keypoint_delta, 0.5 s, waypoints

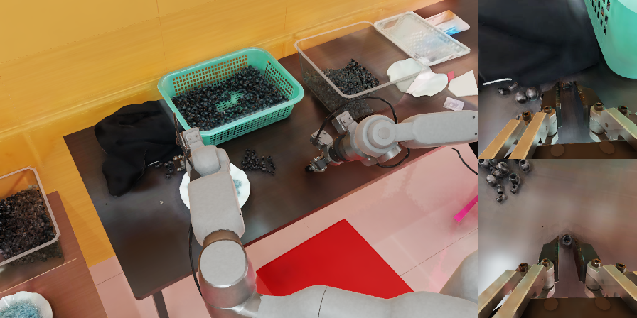R 203 1014 855, -34 86 38, 74 0 67, 19. L -160 1021 897, -30 69 65, 91 0 42, 16. Camera 1031, 0 75 66, 100 0 0

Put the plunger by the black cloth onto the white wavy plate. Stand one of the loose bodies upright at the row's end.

R500502501510499510489499491 L501498502486501494515501507
